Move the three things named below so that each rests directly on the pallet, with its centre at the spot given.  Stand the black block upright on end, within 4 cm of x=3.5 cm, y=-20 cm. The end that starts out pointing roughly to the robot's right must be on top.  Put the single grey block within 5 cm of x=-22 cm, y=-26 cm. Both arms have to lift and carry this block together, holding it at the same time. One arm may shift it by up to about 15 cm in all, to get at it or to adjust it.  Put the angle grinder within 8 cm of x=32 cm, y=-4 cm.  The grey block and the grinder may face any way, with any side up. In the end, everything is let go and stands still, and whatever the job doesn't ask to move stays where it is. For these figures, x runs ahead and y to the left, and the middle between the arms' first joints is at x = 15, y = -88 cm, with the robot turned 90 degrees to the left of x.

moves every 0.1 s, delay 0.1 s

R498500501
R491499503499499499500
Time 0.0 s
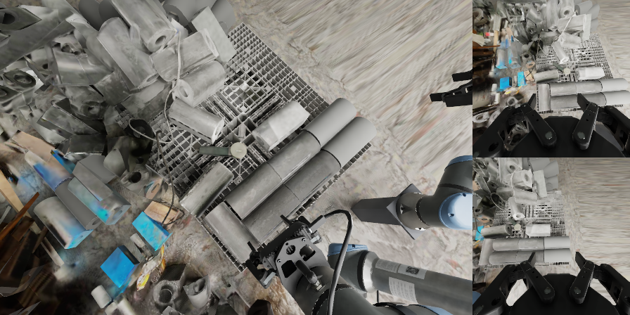C577 R639636329469588536577501564087 L519633237469587539579501561088

R481497506499497499500
R469495508498495498500
R459495511497493498500
R448496514496492497500
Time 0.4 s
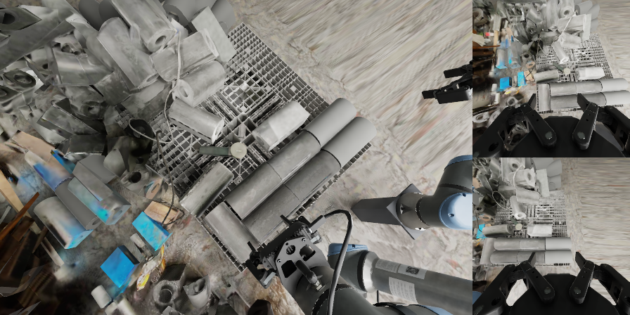C577 R632635331469589533575501567087 L519633237469587539579501561088

R439500516496491496500
R430504518495490496500
R421510519495489496500
R413517520494488496500
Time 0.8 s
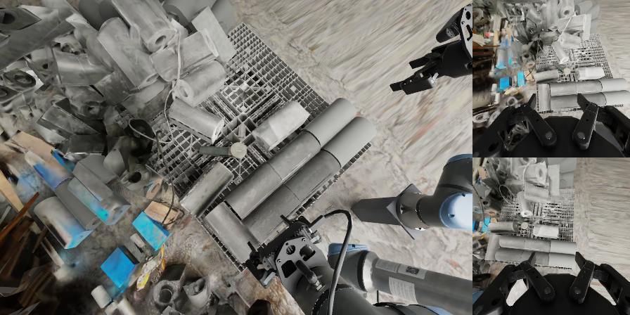C577 R609636337470592524566502575087 L519633237469587539579501561088

R407526518494487495500
R402535517493487495500
R399545515493486495500
R397556513493486496500
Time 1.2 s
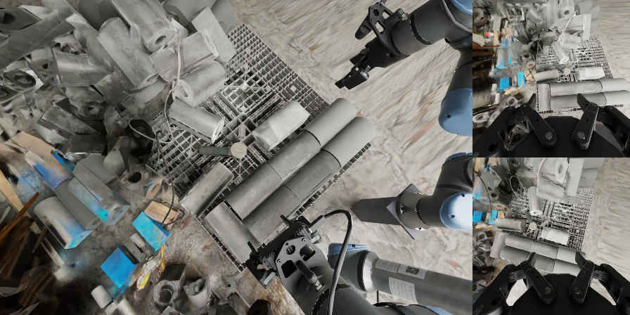C577 R575646344473596512554504584087 L519633237469587539579501561088

R398567510493486496500
R400578506492486496500
R405587501492486496500
R410595496492486496500
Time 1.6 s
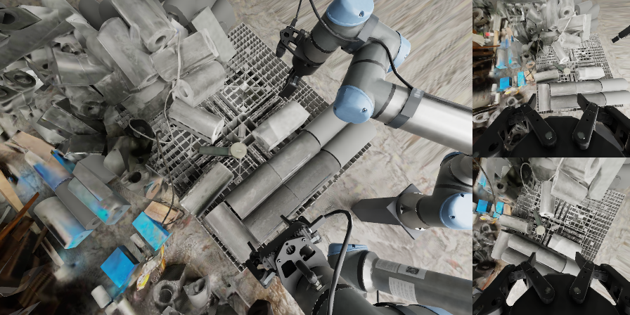C577 R539671347478597499539510592087 L519633237469587539579501561088

R418601491492487496500
R426605487492487496500
R436607484493488497500
R446607481493489497500
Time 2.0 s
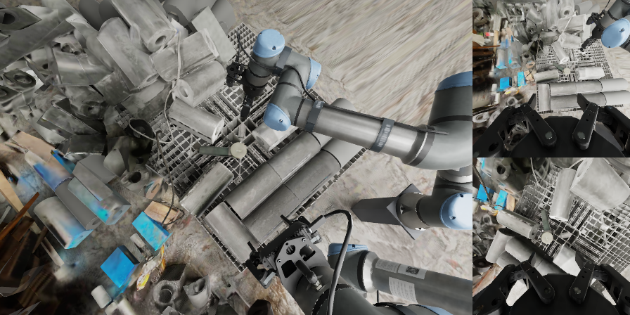C577 R509708344484598486524518596087 L519633237469587539579501561088

R456604479494490498500
R465598477494491498500
R473592477494491498500
R480582478495493498500
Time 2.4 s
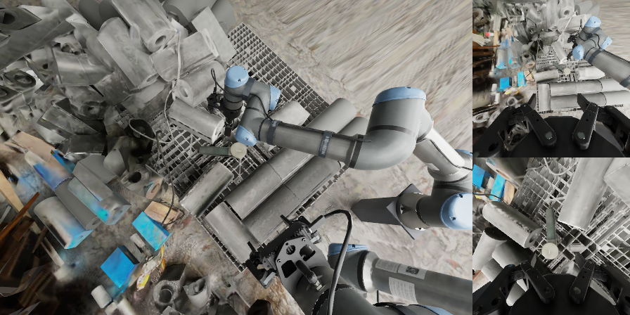C577 R494745337489597476512525596087 L519633237469587539579501561088

R486570481495494498500
R490557483497495499500
R494541487497496499500
R497526491
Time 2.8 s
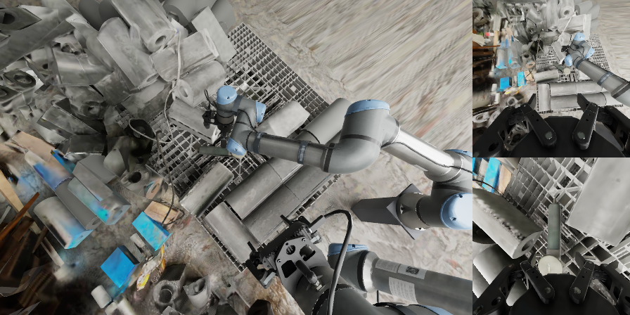C577 R489771329494595470505530595087 L519633237469587539579501561088

R498511496
R499504499
hold
hold
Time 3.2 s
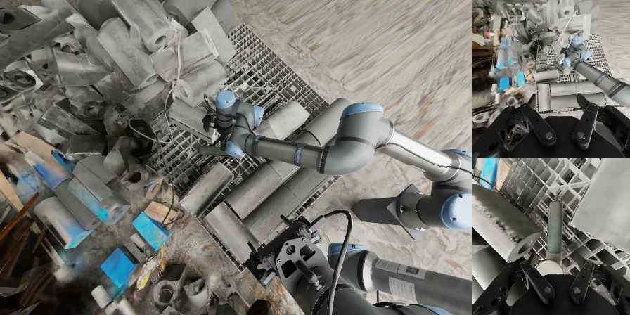C577 R488774329494595470505531595087 L519633237469587539579501561088

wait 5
R500501499500500500495
R500502499500500500495
R500502499500500500495
R500503499
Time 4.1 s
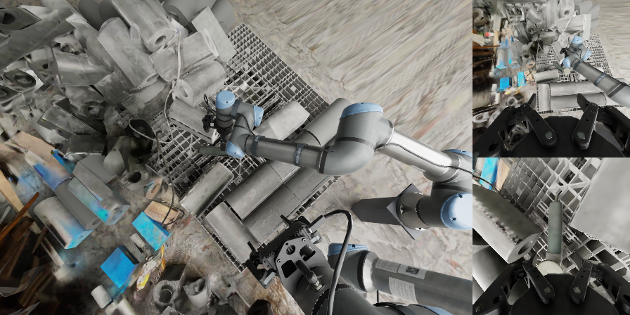C577 R488774329494595470504531595082 L519633237469587539579501561088

R500503498
R500504498
R500503499
R500503499
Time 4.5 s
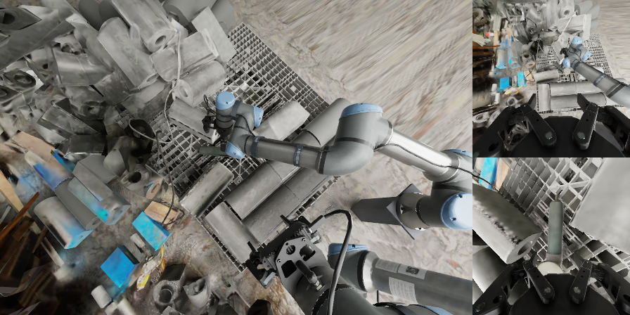C577 R488775328494595470504531595082 L519633237469587539579501561088

R500504499
R500504499
R500503499
R500502499
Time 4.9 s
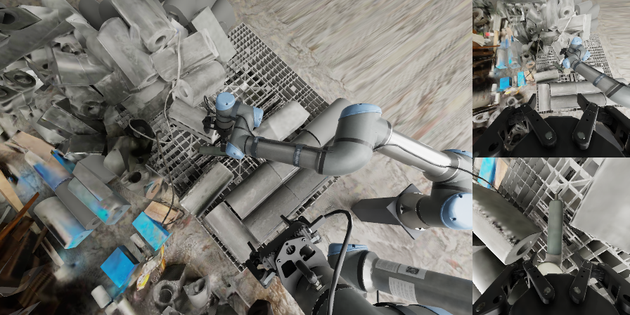C577 R488777328494595469505531595082 L519633237469587539579501561088

R500503498
R500503498
R500503498
R500504499
